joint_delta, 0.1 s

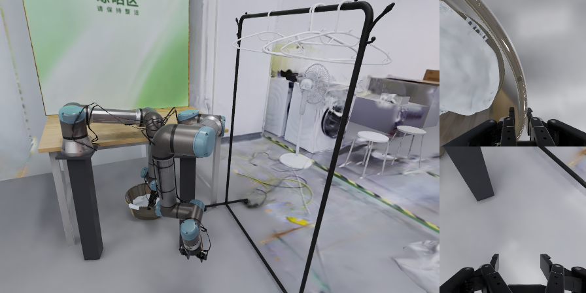R joints 252 -9 109 -168 -89 4, -367 -317 276, 35 -14 -93, -38 -93 0, 66. L joints 18 7 86 -160 -86 -171, 265 -32 151, -6 39 -92, -99 -15 0, 18. Camera -1361 -212 1304, 91 -18 -38, -16 -98 6

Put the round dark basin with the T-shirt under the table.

L503498496504501501541
